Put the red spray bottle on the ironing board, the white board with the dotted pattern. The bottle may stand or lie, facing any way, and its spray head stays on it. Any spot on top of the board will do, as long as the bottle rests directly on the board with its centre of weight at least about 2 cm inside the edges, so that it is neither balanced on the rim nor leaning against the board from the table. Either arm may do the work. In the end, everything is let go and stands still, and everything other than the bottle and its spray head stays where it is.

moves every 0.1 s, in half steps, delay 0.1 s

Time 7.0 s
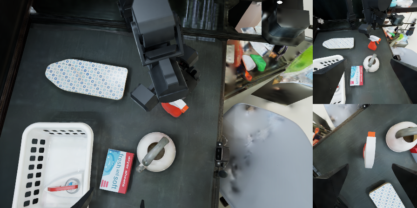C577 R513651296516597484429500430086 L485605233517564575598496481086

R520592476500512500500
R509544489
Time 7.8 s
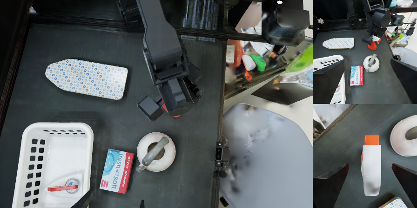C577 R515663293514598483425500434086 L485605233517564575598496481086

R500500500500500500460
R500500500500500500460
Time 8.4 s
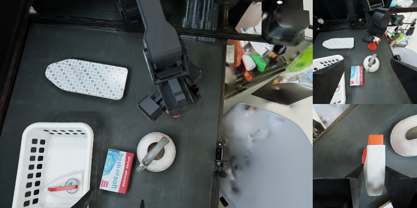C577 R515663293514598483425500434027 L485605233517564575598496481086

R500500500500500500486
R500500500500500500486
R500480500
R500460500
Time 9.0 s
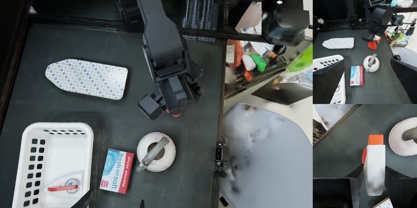C577 R515657293514598483425500434027 L485605233517564575598496481086

R467446511
R459454516
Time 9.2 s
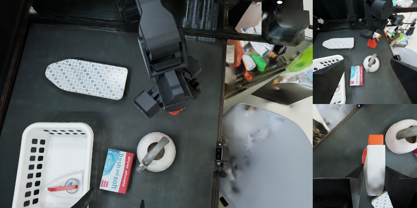C577 R512651294514598483425500434027 L485605233517564575598496481086

R475476511
R492492503
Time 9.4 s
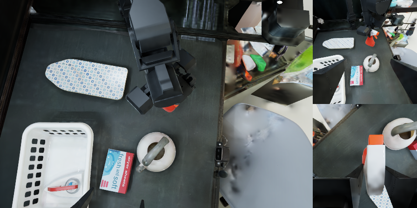C577 R508648296514598483425500434027 L485605233517564575598496481086

hold
hold
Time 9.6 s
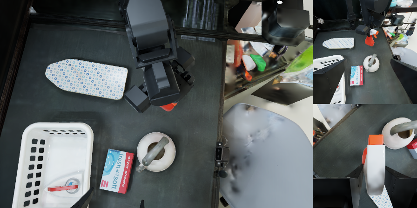C577 R508648296515598483425500433027 L485605233517564575598496481086

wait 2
R488500501500508500490
R456500500500526500490
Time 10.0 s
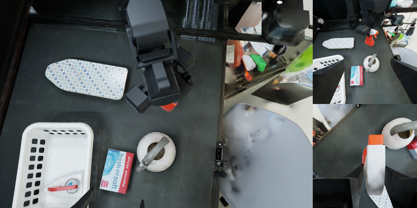C577 R508648296514598483425500434027 L485605233517564575598496481086

R414500503502548502490
R377502512502570502490
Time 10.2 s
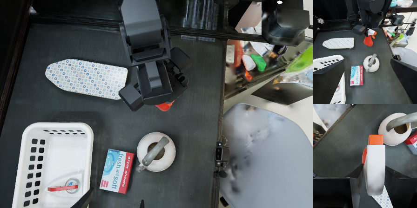C577 R501648295512598482415500447026 L485605233517564575598496481086

R352504527500586502490
R344504546500596500490
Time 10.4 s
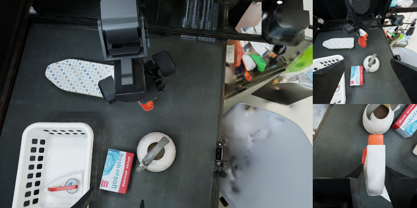C577 R487648297505598480404499474026 L485605233517564575598496481086

R347506561500600500490
R361510576500598500490
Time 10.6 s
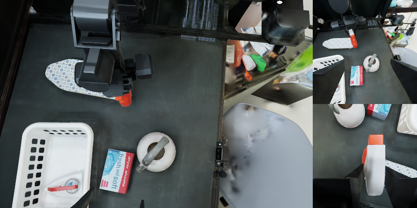C577 R472648302497598479400499508026 L485605233517564575598496481086

R382510582498592502490
R405510578498580502490
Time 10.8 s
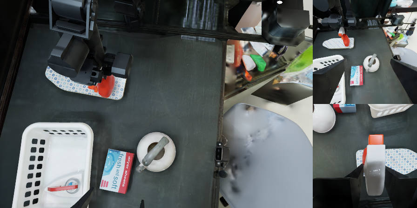C577 R459649309490598481408498540026 L485605233517564575598496481086

R432508565498562500490
R462504540498538500490
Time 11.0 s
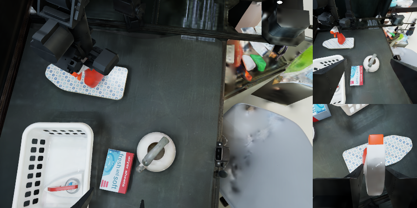C577 R452650315485597484421498561026 L485605233517564575598496481086

R485502516500514500490
hold
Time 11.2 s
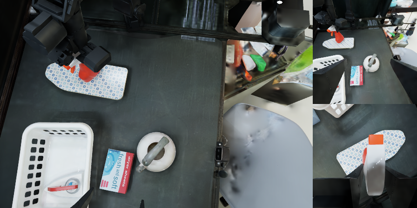C577 R450650317484597485425498566026 L485605233517564575598496481086

hold
hold
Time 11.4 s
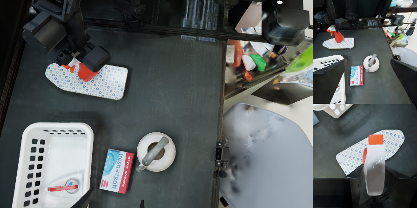C577 R450650317484597485425498566026 L485605233517564575598496481086

hold
R500504500
R500508500
R502510500
R500508500500500502490
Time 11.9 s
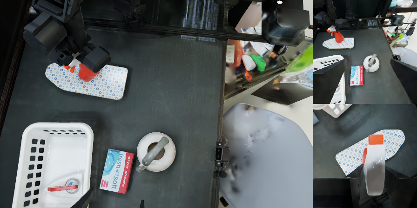C577 R450651317484597485425498566026 L485605233517564575598496481086

R500504502
R498504500
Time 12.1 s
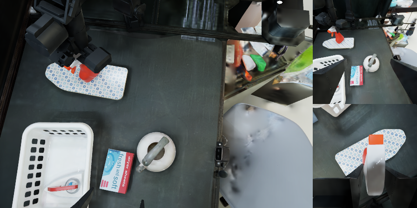C577 R450652317483597485424497565026 L485605233517564575598496481086

R500508500
R500510500
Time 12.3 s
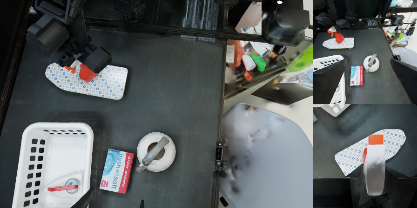C577 R450653317483597485424497565026 L485605233517564575598496481086

R500508500
R500508500
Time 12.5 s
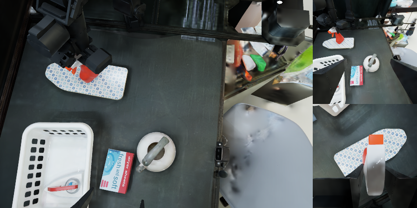C577 R450654317483597485424497565026 L485605233517564575598496481086

R500508502
R500508500
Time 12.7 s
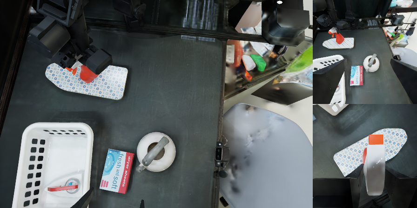C577 R450654317483597485424497565026 L485605233517564575598496481086

R500500500
R500500500
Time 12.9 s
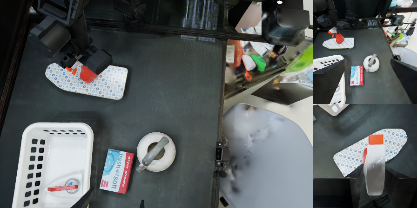C577 R450654317482597484424497565026 L485605233517564575598496481086

R500500500
hold
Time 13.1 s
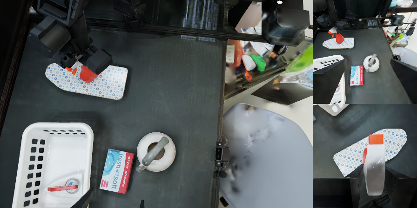C577 R450654317483597484424497565026 L485605233517564575598496481086

hold
R500500500500500500540
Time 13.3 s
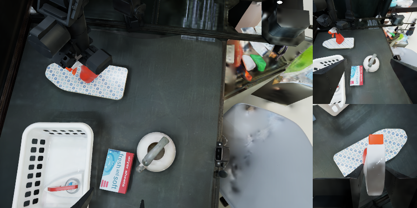C577 R450654317483597485424497565026 L485605233517564575598496481086

R500500500500500500540
R500498500500500500540
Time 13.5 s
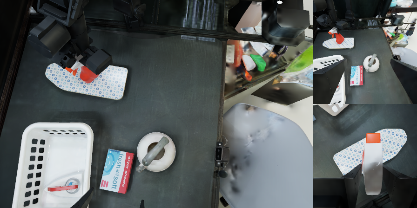C577 R450654317483597485424497565055 L485605233517564575598496481086

R500498500500500500530
R502482502500500500513
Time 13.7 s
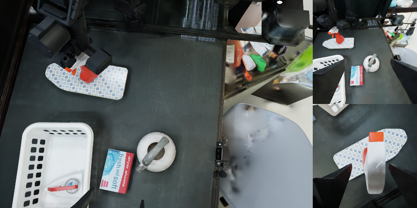C577 R450654317483597485424497565079 L485605233517564575598496481086

R502466504500500500506
R505436508
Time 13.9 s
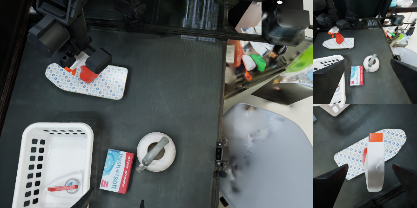C577 R451651317483597485424497565087 L485605233517564575598496481086

R507414509
R509406509
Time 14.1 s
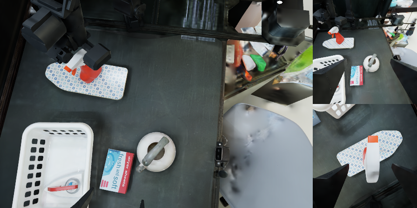C577 R451643318483597485424497565085 L485605233517564575598496481086

R509412509
R505450506
